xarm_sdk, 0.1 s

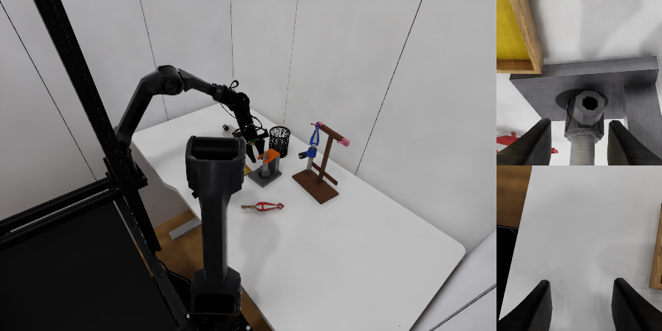R 175 54 49, -11 56 -82, 99 17 -1, 36. L 408 63 60, -5 -62 -79, 100 -9 0, 31. Camera -83 -512 696, 46 59 -67, 79 -61 0
right.set_servo_cartesian([174.9, 53.5, 49.5, -179.2, -34.6, 99.3])
right.set_gripper_position(309)
left.set_servo_cartesian([407.8, 63.2, 60.0, 179.9, 38.1, 84.8])
left.set_gripper_position(267)

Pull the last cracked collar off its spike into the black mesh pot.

right.set_servo_cartesian([175.1, 53.6, 49.4, -179.2, -34.6, 99.3])
right.set_gripper_position(314)
left.set_servo_cartesian([408.5, 54.9, 44.7, 179.1, 37.8, 85.1])
left.set_gripper_position(259)
